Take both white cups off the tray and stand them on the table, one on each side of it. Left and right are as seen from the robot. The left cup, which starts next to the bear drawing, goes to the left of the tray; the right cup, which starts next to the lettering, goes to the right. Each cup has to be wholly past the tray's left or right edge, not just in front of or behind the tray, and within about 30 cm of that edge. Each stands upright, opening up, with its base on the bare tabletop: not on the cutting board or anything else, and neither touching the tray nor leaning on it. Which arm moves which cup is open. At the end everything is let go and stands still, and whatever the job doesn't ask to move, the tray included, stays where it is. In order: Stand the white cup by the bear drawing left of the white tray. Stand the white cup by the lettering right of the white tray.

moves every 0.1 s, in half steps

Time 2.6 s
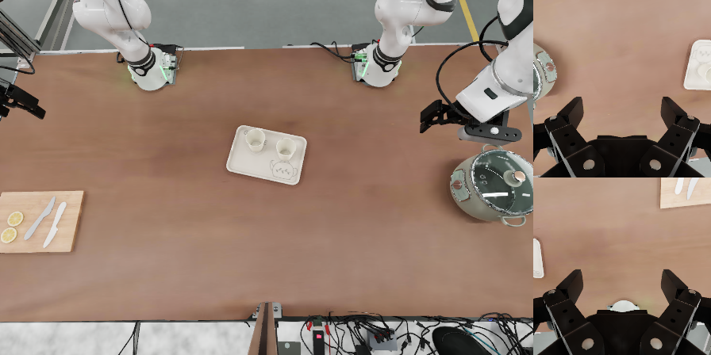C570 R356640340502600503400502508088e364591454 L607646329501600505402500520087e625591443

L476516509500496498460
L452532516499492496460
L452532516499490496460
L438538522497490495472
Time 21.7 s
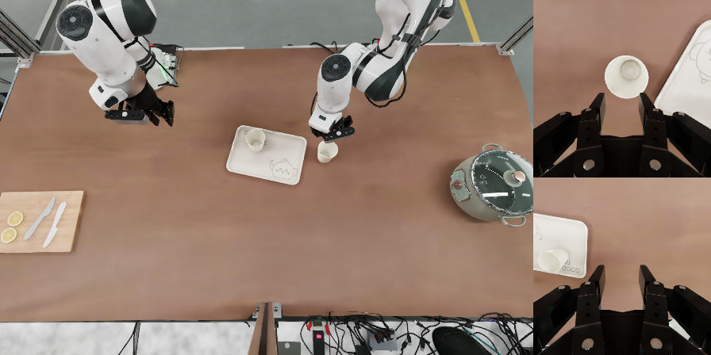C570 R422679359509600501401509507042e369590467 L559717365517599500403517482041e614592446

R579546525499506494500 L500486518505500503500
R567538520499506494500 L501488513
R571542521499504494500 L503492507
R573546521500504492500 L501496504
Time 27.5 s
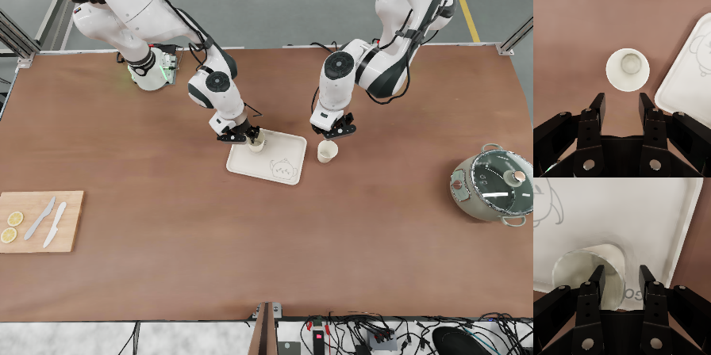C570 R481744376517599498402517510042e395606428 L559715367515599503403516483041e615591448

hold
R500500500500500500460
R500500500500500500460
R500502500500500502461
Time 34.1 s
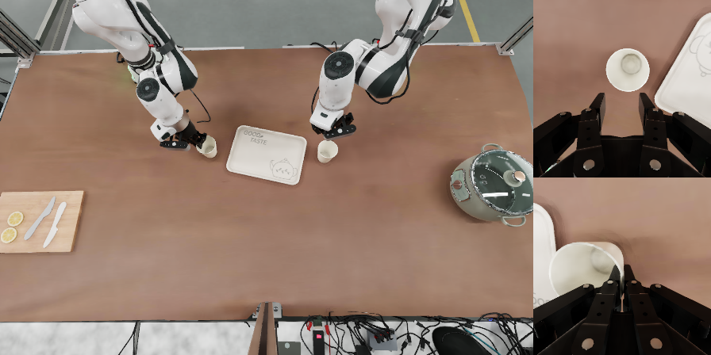C570 R433744370517599499402517512006e379596439 L559715367516599503403516483041e615591448

R489516504
R489510504
R489506504
R489504504
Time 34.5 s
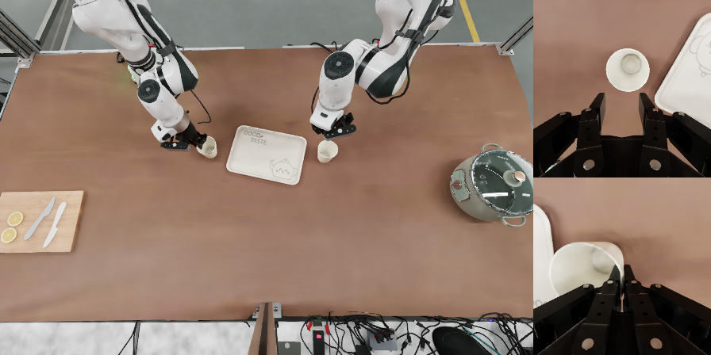C570 R433745370517599499402517512006e379596438 L559715367516599503403516483041e615591448

R489504504
R489504504
R489504504
R489504504
R489502504
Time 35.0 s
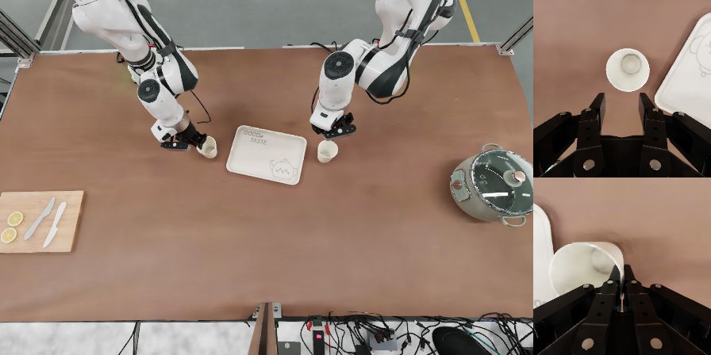C570 R433745370517599498402517511006e379596438 L559715367516599503403516483041e615591448

R489502504
R489502504
R489502504500500502536
R489500504500500502536
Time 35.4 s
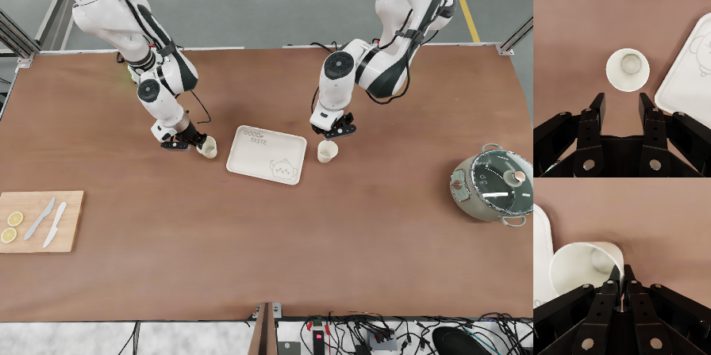C570 R433745370517599498402517511006e379596438 L559715367516599503403516483041e615591448

R489498504500500502536
R493494503500500502522
R491466502500498500510
R490438500
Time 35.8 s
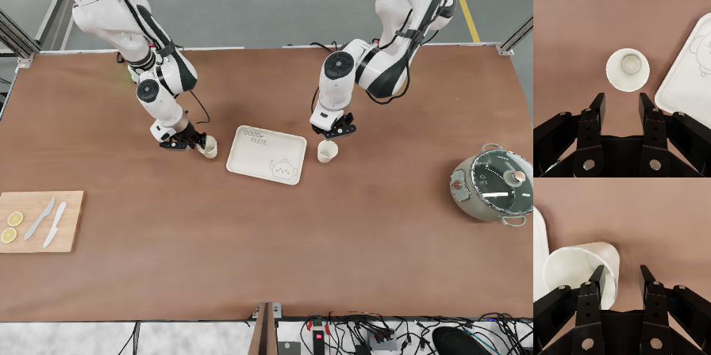C570 R431745371517599498402517511042e379596440 L559715367516599503403516483041e615591448

R482392508
R480354518
R480328539
R486364538
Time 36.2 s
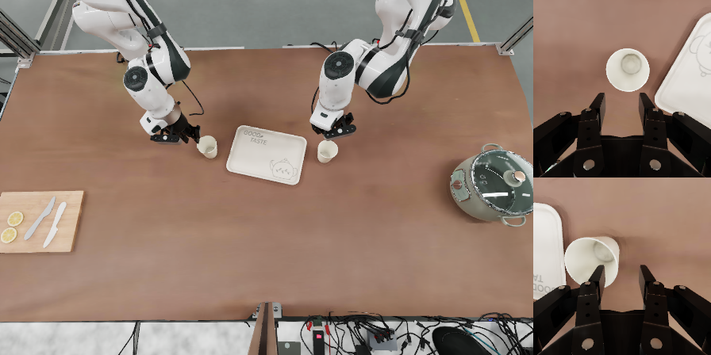C570 R429729371516599499402516510042e375592453 L559715367516599503403516483041e615591448

R485366552
R488414547
R496448538
R501474525
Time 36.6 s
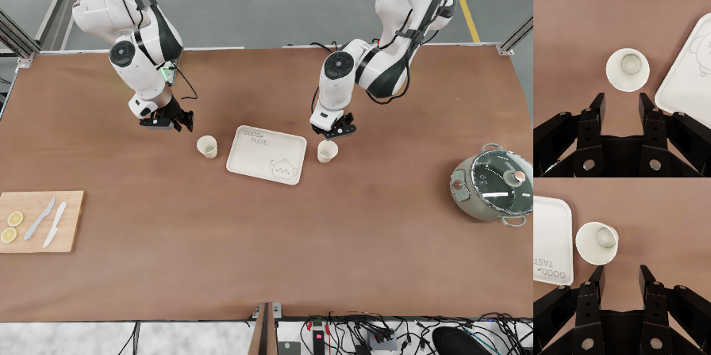C570 R426717375515599497402515510042e372591469 L559715367516599503403516483041e615591448

R506488520
R511492517
R512490513
R512490511
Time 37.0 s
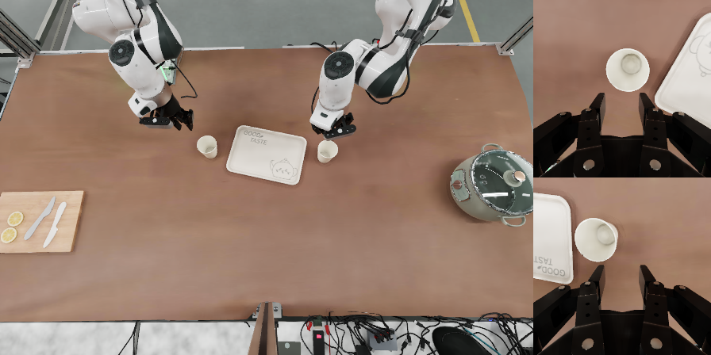C570 R426717376516599498402516511042e371591470 L559715367516599503403516483041e615591448

R509490508
R505490503
R502492500
R500494498
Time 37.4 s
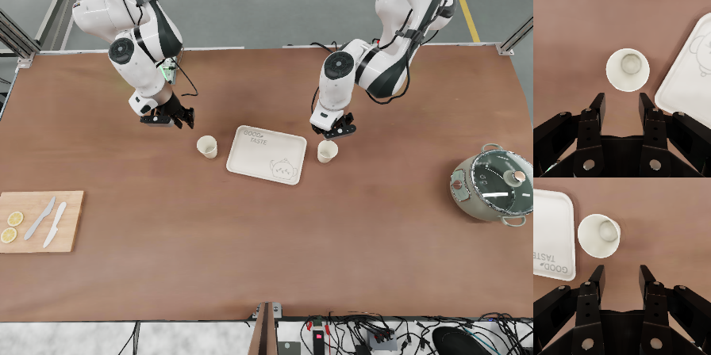C570 R427716377517599498402517510042e371591471 L559715367516599503403516483041e615591448

hold
hold
hold
hold
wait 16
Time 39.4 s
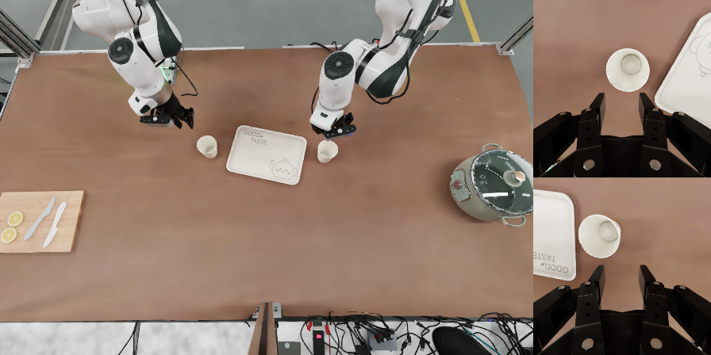C570 R427715377517599499402517510042e371591471 L559715367516599503403516483041e615591448

hold
hold
hold
hold
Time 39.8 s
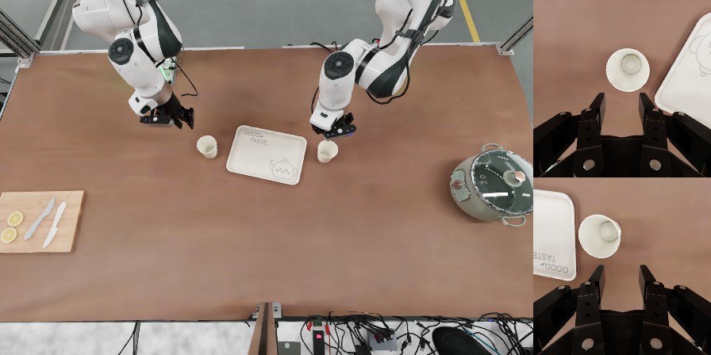C570 R427715377517599499402517510042e371591471 L559715367516599503403516483041e615591448

done
